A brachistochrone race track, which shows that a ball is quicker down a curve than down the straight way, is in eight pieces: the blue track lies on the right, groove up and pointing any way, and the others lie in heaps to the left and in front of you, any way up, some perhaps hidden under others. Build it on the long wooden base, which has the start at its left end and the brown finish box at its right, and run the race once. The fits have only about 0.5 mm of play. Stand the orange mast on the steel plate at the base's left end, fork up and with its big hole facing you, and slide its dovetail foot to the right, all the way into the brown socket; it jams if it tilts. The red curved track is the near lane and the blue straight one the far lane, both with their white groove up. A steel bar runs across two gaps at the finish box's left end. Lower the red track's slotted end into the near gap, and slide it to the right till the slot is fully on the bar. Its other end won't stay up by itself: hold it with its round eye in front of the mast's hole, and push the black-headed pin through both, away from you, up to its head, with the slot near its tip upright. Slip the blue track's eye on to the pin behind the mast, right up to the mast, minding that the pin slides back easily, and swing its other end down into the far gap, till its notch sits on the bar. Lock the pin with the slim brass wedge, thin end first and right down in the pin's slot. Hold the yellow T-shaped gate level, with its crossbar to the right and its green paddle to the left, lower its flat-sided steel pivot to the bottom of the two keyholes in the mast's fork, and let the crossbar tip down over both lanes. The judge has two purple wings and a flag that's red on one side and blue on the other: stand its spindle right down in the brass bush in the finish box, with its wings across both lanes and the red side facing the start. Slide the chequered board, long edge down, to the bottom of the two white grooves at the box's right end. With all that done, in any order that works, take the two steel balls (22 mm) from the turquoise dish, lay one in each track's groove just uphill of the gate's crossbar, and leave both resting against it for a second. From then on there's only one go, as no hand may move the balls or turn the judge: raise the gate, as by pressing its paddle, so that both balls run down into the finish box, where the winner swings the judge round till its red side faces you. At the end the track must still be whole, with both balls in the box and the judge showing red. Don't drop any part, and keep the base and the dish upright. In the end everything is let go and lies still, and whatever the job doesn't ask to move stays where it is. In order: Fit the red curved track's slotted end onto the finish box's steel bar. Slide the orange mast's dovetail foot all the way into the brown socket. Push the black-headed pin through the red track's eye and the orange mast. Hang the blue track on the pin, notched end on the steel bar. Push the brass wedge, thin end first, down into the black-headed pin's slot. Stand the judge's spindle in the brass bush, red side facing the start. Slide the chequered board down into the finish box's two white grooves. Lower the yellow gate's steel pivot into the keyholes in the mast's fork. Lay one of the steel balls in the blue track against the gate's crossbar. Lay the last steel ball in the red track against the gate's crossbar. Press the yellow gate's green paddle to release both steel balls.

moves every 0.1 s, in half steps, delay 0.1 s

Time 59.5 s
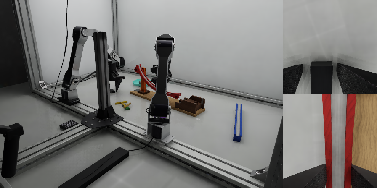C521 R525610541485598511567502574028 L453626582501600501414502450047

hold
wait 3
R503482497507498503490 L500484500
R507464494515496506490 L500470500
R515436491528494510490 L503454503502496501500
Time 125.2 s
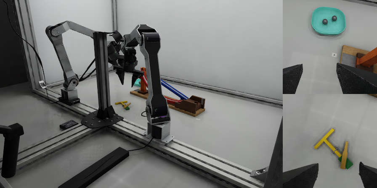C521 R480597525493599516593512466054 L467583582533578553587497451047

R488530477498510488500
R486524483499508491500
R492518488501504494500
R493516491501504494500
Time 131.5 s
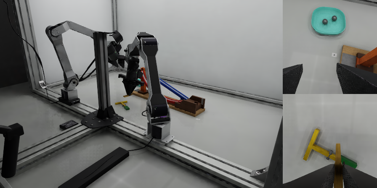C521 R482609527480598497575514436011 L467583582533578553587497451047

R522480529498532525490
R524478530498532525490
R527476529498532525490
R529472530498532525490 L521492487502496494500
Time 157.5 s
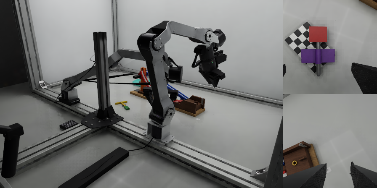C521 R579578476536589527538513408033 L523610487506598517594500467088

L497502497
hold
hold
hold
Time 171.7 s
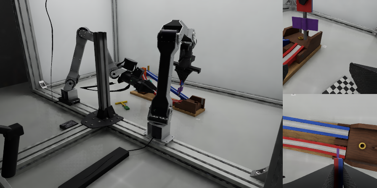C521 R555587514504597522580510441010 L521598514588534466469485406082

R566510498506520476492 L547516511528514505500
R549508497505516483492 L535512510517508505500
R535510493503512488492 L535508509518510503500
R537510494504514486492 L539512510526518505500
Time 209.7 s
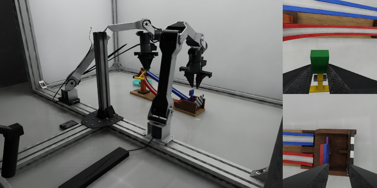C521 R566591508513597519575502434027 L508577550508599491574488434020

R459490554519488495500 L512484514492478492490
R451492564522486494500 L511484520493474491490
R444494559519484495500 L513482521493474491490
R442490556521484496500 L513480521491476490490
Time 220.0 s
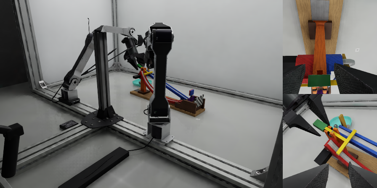C521 R506574546489562578594531488027 L497585579536587465570499571040

L500494500
hold
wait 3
R524502495498504499500 L500488500
R546504489496510498500 L500476500
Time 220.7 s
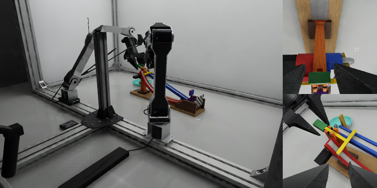C521 R507574546489562578594532488027 L497584579536587466570499571040

R571504482494516498500 L506458507502500496500
R578506475490518498500 L511448511504500495500
R570504478492516499500 L512454512504500495500
R569502477493516497500 L514460519508502492500
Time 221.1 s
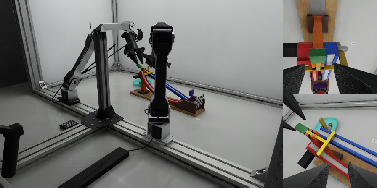C521 R520575542498566575592530477027 L498575580538586468570496571040

R571502472493518497500 L516462524511504489500
R572502468492518499500 L516464524513506490500
R572502463492520499500 L511478526515510489500
R573502462490520498500 L508492527519514491500
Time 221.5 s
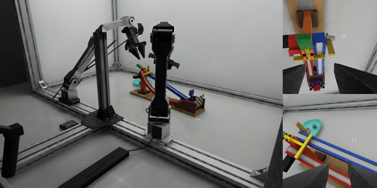C521 R532575537506569572590528466027 L501568583543586472572486567040

R569502460490518498500 L505500528518514494500
R570502458492520499500 L503508528519516495506
R570502454492520499500 L500516526519518497506
R566502452492520499500 L497518523518518499500
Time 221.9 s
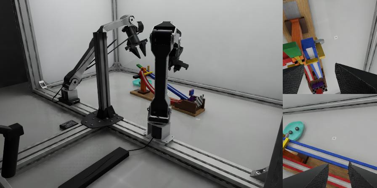C521 R545576530514573567585526454027 L502569588543587478579475556045

R563504449489520500500 L496518524518520499500
R563504444489520500500 L495520526520522500500
R553502453492518499500 L496516524517516501500
R547500457494516499500 L496522524517520501500
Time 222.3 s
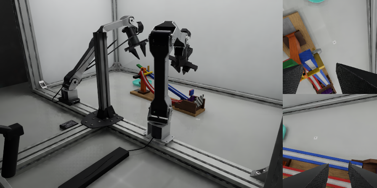C521 R555576521522577560578523442027 L501570592542589484585467541046

R540502456493514501500 L495526528522528500500
R526502470494510499500 L492528534523528503500
R513500486496506498500 L492528534524528504500
R502502494 L494526534524530504500
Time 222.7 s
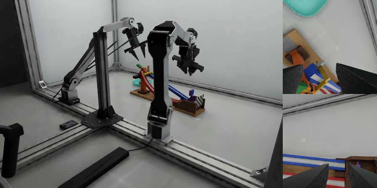C521 R561576516526578557574521437027 L500574597539592491591463516046

R502502496 L493522532523530503500
L492522534522528505500
L492524534524528506500
L492524534524530506500
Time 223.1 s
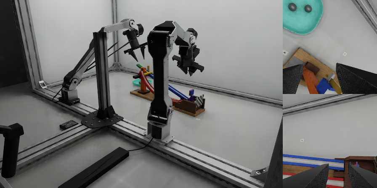C521 R561576515526579556574521436027 L499577603536593499593464489046

L491522531521530507500
L488520532521530507500
L490522533521530507500
L490522533522530509500
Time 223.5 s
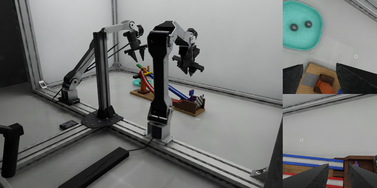C521 R561577515526579556574520436027 L497580609533594506589472463046

L488522532521530511500
L489522530519530510500
L488522532519530510500
L486524533519530512500
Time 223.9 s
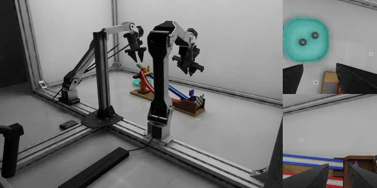C521 R561577515526579556574520436027 L496582614529595514579485440046

L487524531518528514500
L492538529514524513500
L495550526511520509500
L495566517506512507500
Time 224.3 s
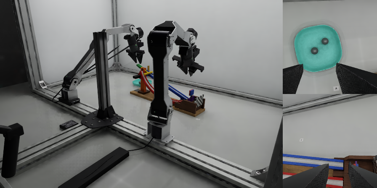C521 R561577515526579556574520436027 L495587620526594521567498426046

L492568508502504505500
L493560501
L494544499501502503500
L496528500
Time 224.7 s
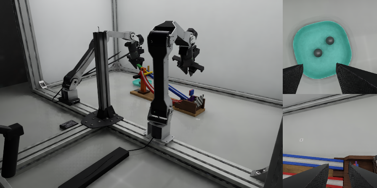C521 R561577515526579556574520436027 L495598621524595521566500425046

L494524499
L496520500
L494522499
L496522500
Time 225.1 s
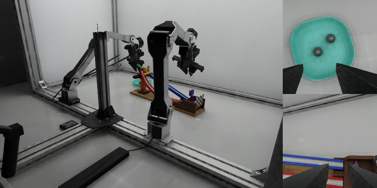C521 R561577515526579556574520436027 L494602620524595521566500425046

L496518500
L496518500
L496518500
L496514500
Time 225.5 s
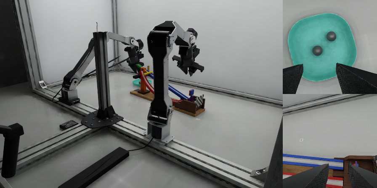C521 R561577515526579556574520436027 L494605620524595521566500425046

L496508500
hold
L498500504
L498500504
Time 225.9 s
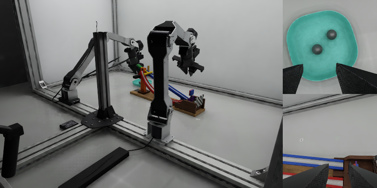C521 R561577515526579556574520436027 L494606620524595520566500425046

L498500504
hold
hold
L504520510499500502493
L510540517499502502493
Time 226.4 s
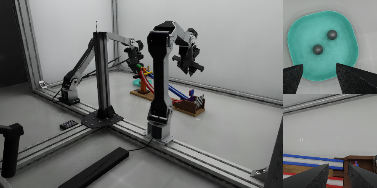C521 R561577515526579556574520436027 L494606621524595521566500424043

L514554519
L512554514
L512542514
L509526510
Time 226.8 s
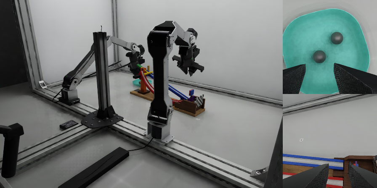C521 R561577515526579556574520436027 L496616624523595520565501424040

L508520508
L507520505
L507522503
L506522502
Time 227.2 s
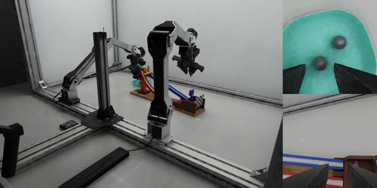C521 R561577515526579556574520436027 L497619625523595521565501424040

L506518502
L506512501
L507510499
L507514499
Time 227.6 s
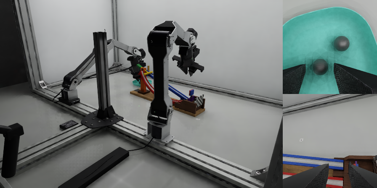C521 R561577515526579556574520436027 L498621626523595521565501424040

L504514500
L503510499
L503504499
hold
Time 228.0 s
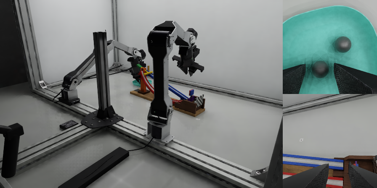C521 R561577515526579556574520436027 L498623626523595521565501424040

hold
hold
L501504498
hold
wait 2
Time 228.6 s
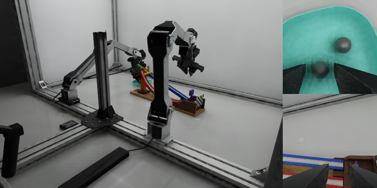C521 R561577515526579556574520436027 L498623626523595521565501424040

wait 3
L500500500500500500470
L500500500500500500470
L500500500500500500484
L500498500500500500489
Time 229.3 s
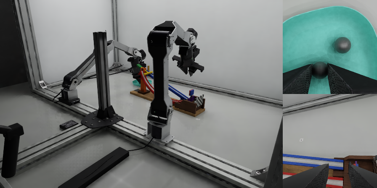C521 R561577515526579556574520436027 L498623626523595521565501424022

L500500500500500500489
L500500500500500500489
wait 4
L495482496
L490466493502498501490
L483434488504496502490
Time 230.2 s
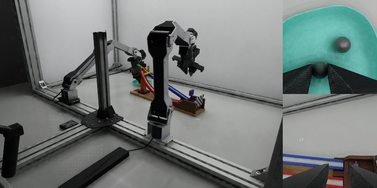C521 R561577515526579556574520436027 L497622625522595520565501424022

L479410487505492504490
L471390487507490505490
L464382487508488506490
L456380486510486507490
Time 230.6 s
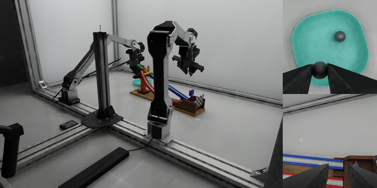C521 R561577515526579556574520436027 L491604622516596525570507429022

L453382482510486507490
L449388476509488508490
L446390475509488508490
L443394469510488507490
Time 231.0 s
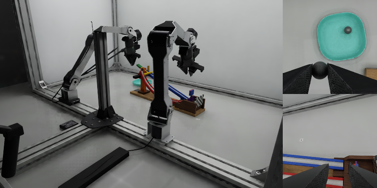C521 R561577515526579556574520436027 L481582618507595532575516436022

L440394468511486505490
L447406462510490507490
L456420461508494506490
L495456456504508506490
